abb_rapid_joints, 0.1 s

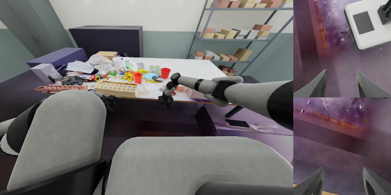R joints -53 18 -57 -58 -65 -70 -52, 493 -96 119, -10 -3 -99, -22 98 -1, 49. L joints -17 61 -19 -83 5 -28 -88, 447 309 141, -19 -55 -81, -95 30 1, 37. Torso joints 695. Base. Camera 63 58 664, 70 -1 -72, -1 -100 0
T_ROB_R: MoveAbsJ [-52.9,17.6,-57.1,-58.4,-64.6,-70.3,-52.4], vmax, fine, tool0;
T_ROB_R: g_MoveTo 48.8;
T_ROB_L: MoveAbsJ [-16.9,60.9,-18.5,-82.6,4.8,-27.7,-87.8], vmax, fine, tool0;
T_ROB_L: g_MoveTo 36.5;
Set_torso [694.7];
Set_base [0.0,0.0,0.0];

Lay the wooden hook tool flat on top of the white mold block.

T_ROB_R: g_MoveTo 48.3;
T_ROB_L: g_MoveTo 36.0;
Set_base [10.3,1.8,0.2];
